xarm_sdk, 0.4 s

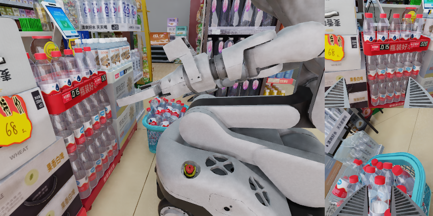R 325 -465 350, 77 -27 -57, -63 -43 -65, 45. L 337 253 613, 92 -2 -38, -2 -100 1, 119. Camera 88 673 782, 32 -86 -40, -94 -35 0
right.set_servo_cartesian([325.0, -465.2, 349.8, -131.5, -29.9, -85.1])
right.set_gripper_position(316)
left.set_servo_cartesian([337.1, 253.0, 612.8, 178.5, -67.4, 0.3])
left.set_gripper_position(845)

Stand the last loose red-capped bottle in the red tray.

right.set_servo_cartesian([356.3, -477.4, 326.9, -131.4, -29.6, -85.2])
right.set_gripper_position(315)
left.set_gripper_position(844)
